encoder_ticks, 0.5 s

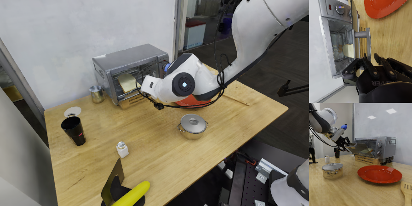R joints -5 14 1 -126 -100 157 24, 645 -75 139, 60 -44 -67, -61 29 -73, 36. Camera 324 431 615, 39 -65 -65, -86 -51 0
1990,2208,2056,618,913,3829,2324,36

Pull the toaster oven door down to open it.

2049,2285,2078,572,699,3626,2613,36
